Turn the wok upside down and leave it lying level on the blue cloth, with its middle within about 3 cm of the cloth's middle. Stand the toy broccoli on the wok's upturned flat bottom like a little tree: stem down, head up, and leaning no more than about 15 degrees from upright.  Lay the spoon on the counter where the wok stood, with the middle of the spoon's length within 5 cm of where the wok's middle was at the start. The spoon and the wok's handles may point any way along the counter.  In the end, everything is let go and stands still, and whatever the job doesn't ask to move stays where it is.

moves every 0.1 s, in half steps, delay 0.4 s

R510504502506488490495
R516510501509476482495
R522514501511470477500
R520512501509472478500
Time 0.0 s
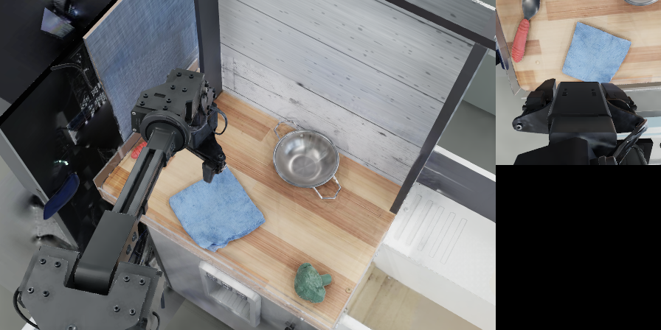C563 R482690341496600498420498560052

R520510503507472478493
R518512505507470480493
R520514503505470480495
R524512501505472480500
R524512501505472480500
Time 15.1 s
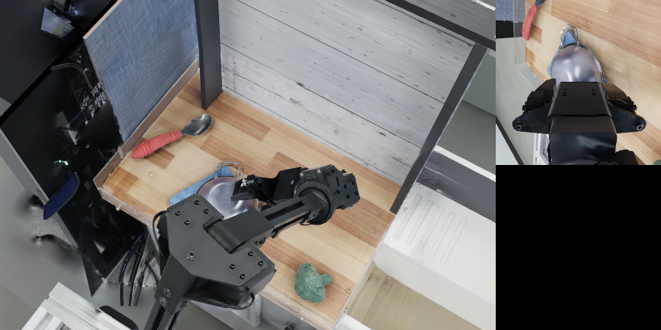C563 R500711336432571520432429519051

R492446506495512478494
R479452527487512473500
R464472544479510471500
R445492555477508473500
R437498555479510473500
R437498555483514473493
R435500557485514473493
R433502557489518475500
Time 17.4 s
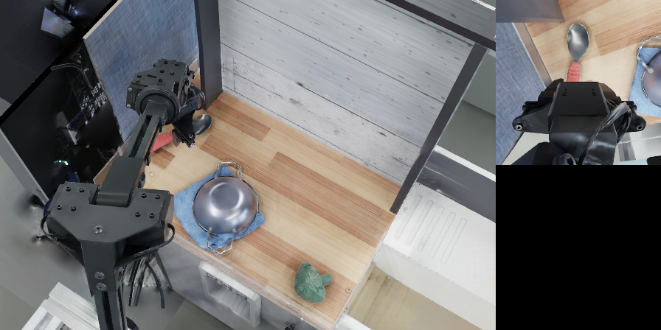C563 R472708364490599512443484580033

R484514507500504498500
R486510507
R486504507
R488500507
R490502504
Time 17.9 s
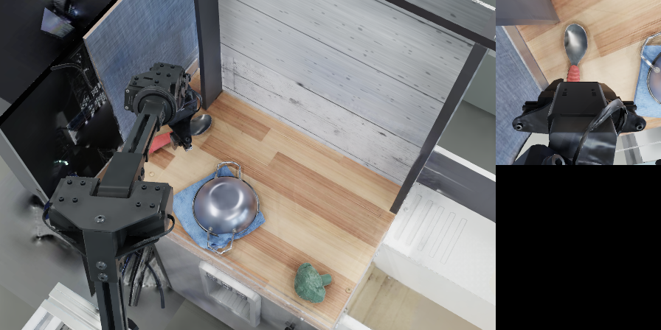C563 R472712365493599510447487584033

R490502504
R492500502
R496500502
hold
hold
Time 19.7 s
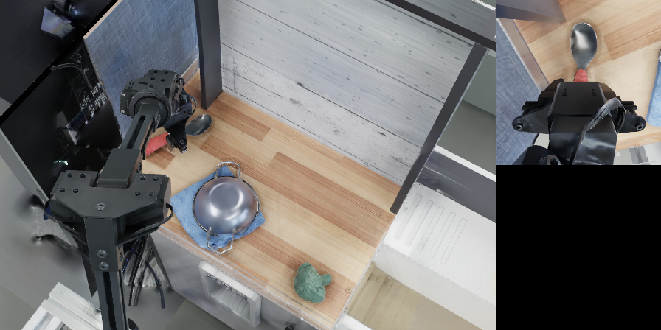C563 R470717367494599513447486584033

R498504496498500502488
R500504494498500502488
R498502494498500502488
R498504496498500502489
R500502496498500500494
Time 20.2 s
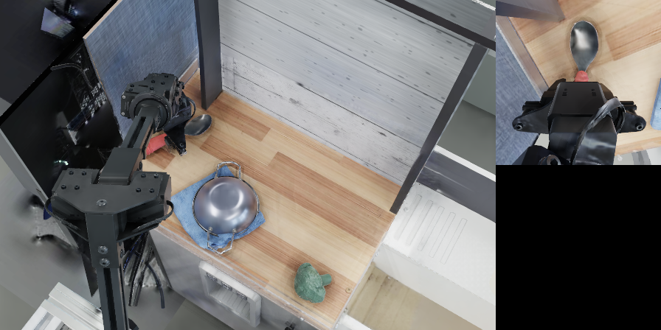C563 R469719367493599513447486584026

R500502496498500500494
R500502496498500500494
R500500498500500500504
hold
hold
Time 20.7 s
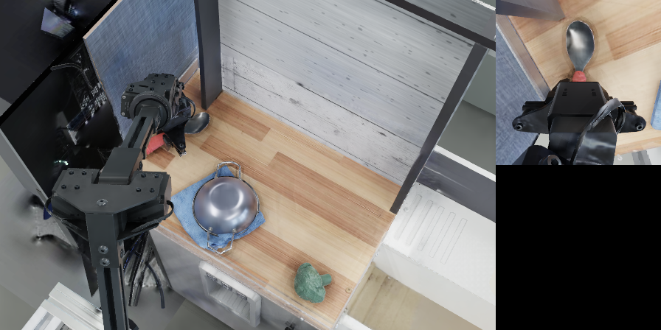C563 R469719367493599513447485584019

hold
R512466495506502500500
R522426493516506499500
R545428488516514499500
R562436491514520499500
R570458489508522500500
R578474488506526500500
R581484486504526500500
R585490484502528500500
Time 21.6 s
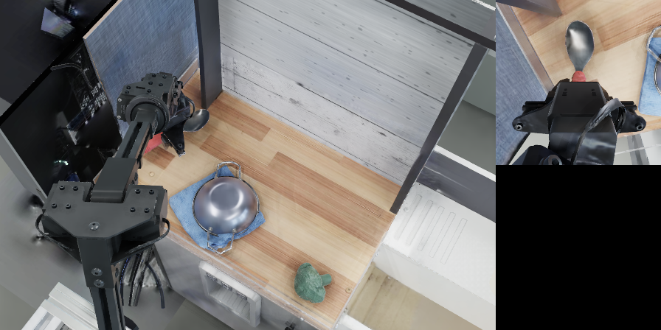C563 R471711364493598517449482584019

R587492486502530498500
R589492486504528498500
R590492488504526498500
R562492493504520498500
R562494489504520498500
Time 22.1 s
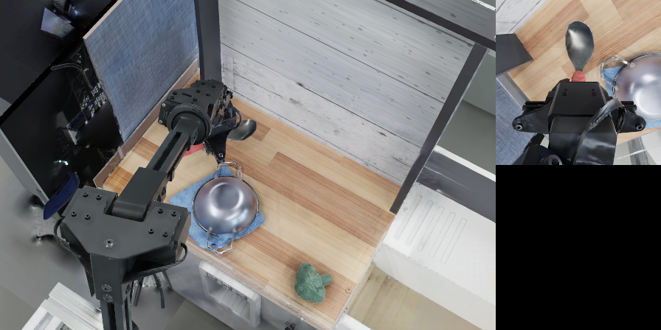C563 R488709360496598519465481592019

R572492488504522498500
R587492486506526498500
R566492491504518498500
R556506491502516500500
R552514493500516500500
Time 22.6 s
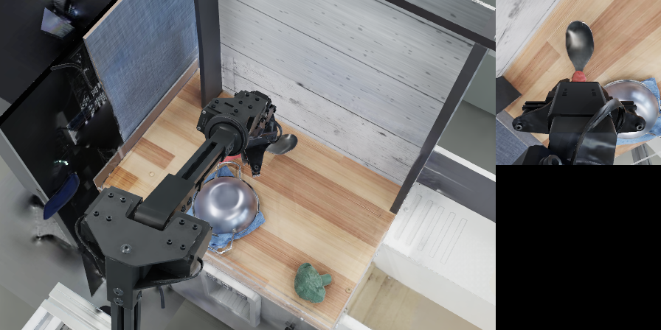C563 R502709356499598519479481596019

R554516491500516500500
R546508494502514500500
R528510501500508500500
R518514503
R512516503498504500500
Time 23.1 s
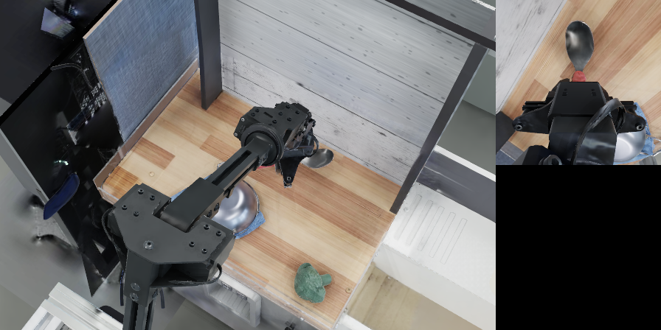C563 R514711353501598519492482598019

R512512503
R512512505500502500500
R512510505
R512504505500502500500
R512502505
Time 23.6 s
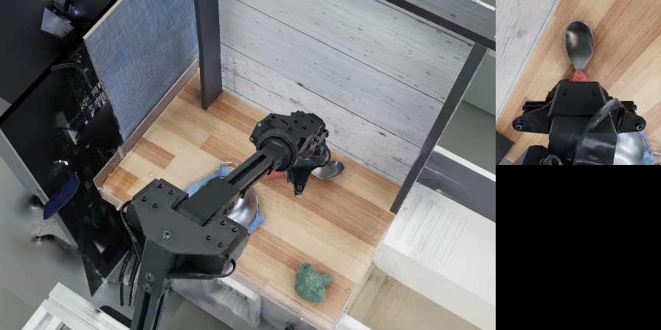C563 R517716351500599516496484599019

R512504505
R510502504500504500518
R512498505502504498518
R510498504502504498513
R510494504
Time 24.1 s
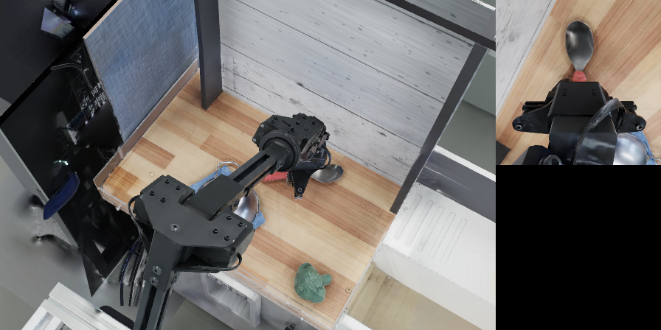C563 R517719352499599514496486599019

R510494504
R510494504
R510496502
R508498500
R504498502
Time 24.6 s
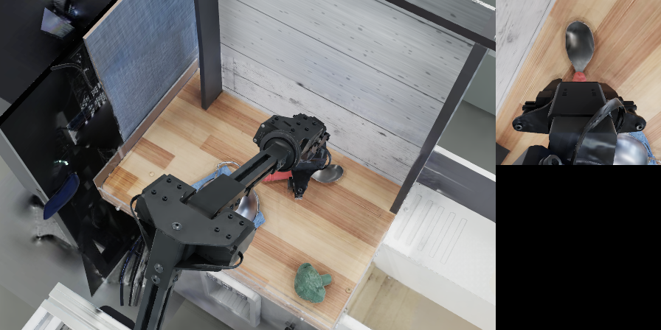C563 R518720352499599514496486599036

hold
hold
hold
hold
R499472486500488496500
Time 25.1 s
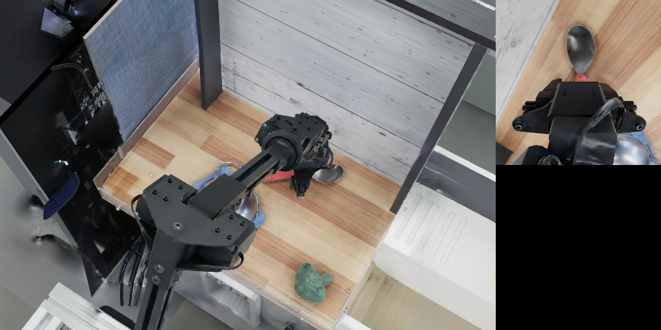C563 R518719352499599514497486599036

R499442472502476492500
R502442460498468492508
R506456452494466492508
R503476446488464497505
R503482444486464499500
R505480444488464499500
R503480444488464501500
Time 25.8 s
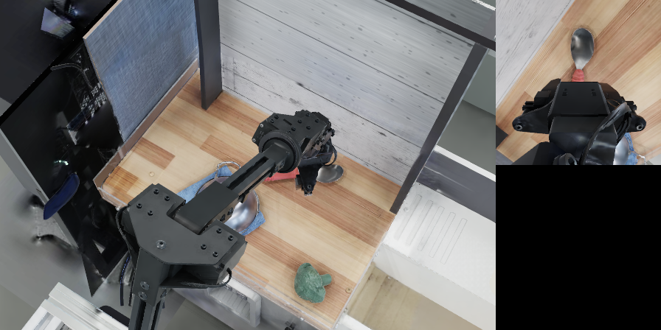C563 R519711349502599517482484597041

R503480444488464501500
R503480442488464501500
R503480442488464503507
R503480442488464505507
R503480440490464504505
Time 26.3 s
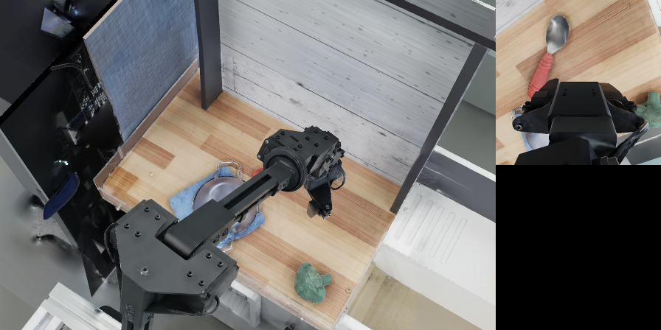C563 R521708337500600507451494587044

R503480440490464504500
R503478438490464504500
R503480440490466506500
R502484460494480504500
R500492464492480506500
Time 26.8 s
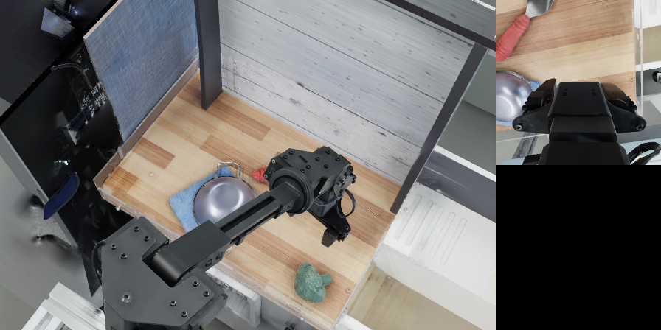C563 R522704324498600498425499567051

R498496460490474508500
R498496462492480508500
R497504474492486508500
R495512484492488508500
R496516490492490508500
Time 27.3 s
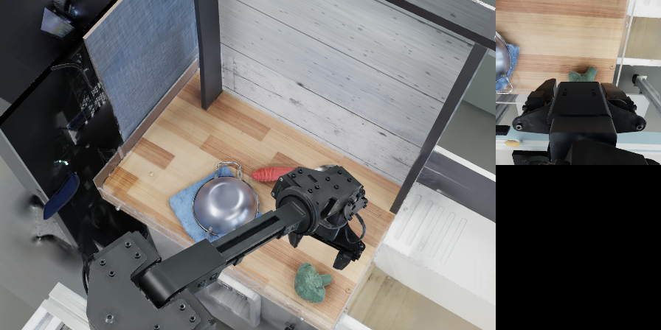C563 R523702314495600492411499546051

R496518490490492510500
R496518490490492510500
R496516492492490510500
R498514492492490508500
R498508494494494504500
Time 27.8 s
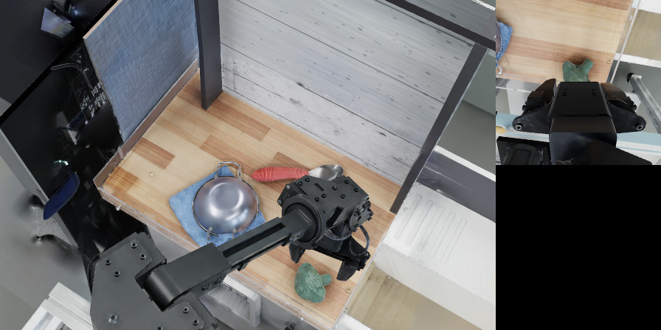C563 R523703311492599488407497537051

R498502496
R498498496
R498498496
R498498496
R498498496
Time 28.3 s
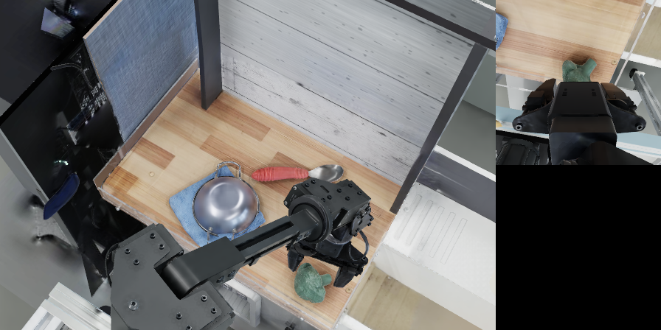C563 R523707310487598483406494534051

hold
hold
hold
hold
R496516494
R494532492
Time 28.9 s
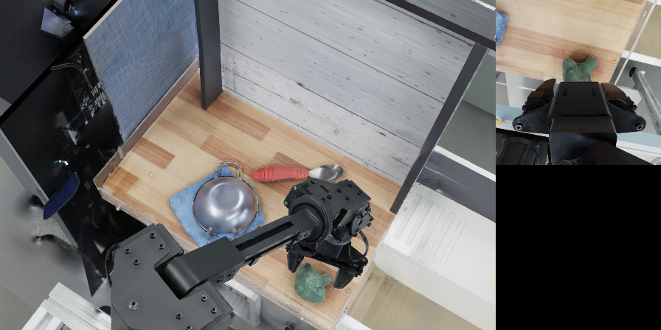C563 R523707309487597482406493533051

R494532492
R494532492
R498526494500502500500
R498524492
R498522494
R498520494
R496520494
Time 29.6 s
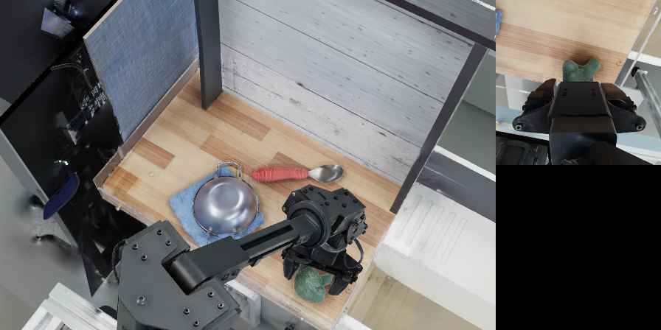C563 R521712308485597480406492532051

R498520494
R498516496
R500510498502502498495
R502506498502502498495
R500506498500502498492
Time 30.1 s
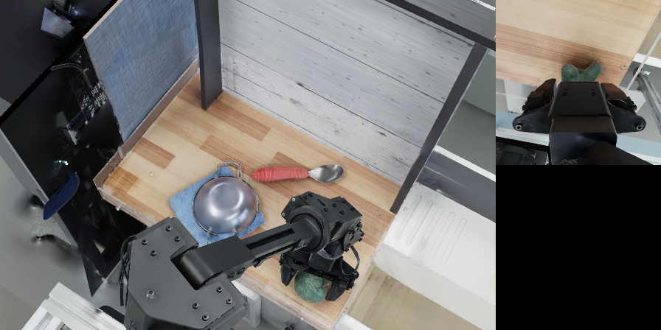C563 R521715307485597480406492532051

R500504498500502498492
R500504498500502500492
R500504500502502500492
R500504498502502500495
R500502498500502500495
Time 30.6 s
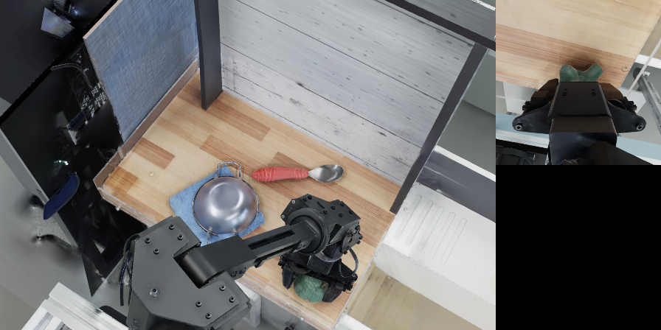C563 R521717307485597480406492532044

R500502500500502500506
hold
hold
hold
R498470502508506496500
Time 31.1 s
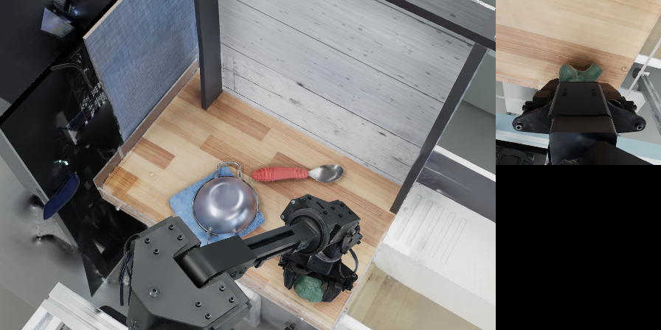C563 R521717307486597480406493532041

R496438502516512491500
R485424519520520499500
R478422543524524505500
R464450546517520519500
R460470546511518529500
R458476544508516534500
R458478542506514534500
R456480542504510536500
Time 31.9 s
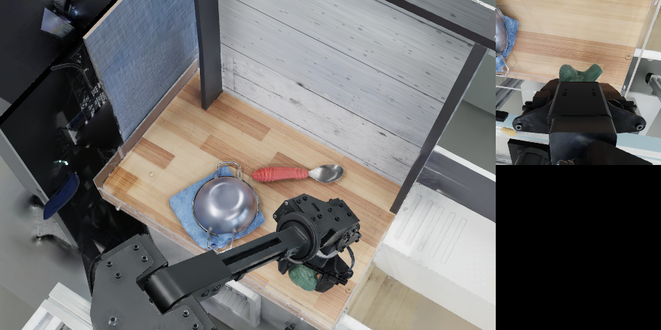C563 R518707310483598495412487545041

R456480544504508536500
R456480544504508536500
R454480542504506538500
R456478540504504538500
R456478540502502538500
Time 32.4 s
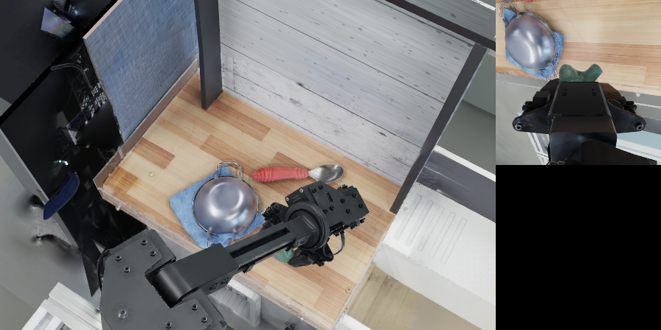C563 R510703319457590508428461557041

R456478540502500540500
R454480540502500540500
R456480538500498540500
R460480534500496536500
R469484526501494524500
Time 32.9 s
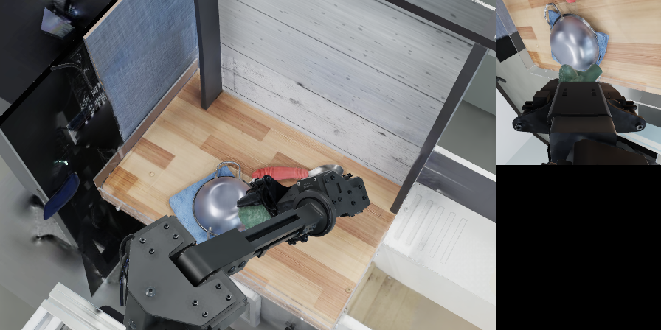C563 R501700328433572516449440561041

R473490519499494526500
R475492521497496530500
R479496517495496526500
R485498511497498520500
R490500506497498516500
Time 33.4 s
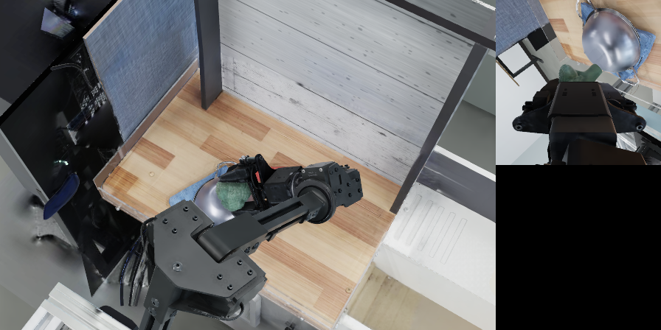C563 R494698335417552519469428562041

R492500504497498516500
R494502504497500516500
R496502502497500516500
R498496502499498512500
R496492502500496508500
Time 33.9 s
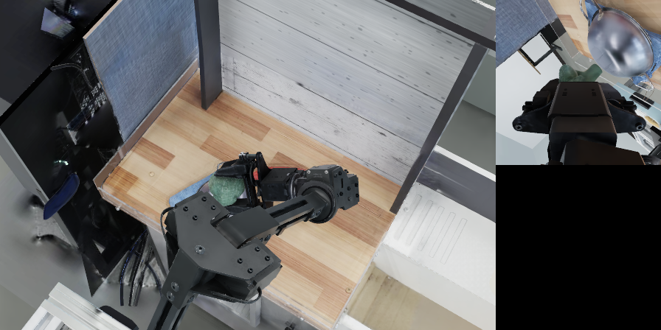C563 R491700337410538519483427566041

R496488504502496506500
R494486504502496504500
R496486504502496504500
R496486504502496504500
R496490504
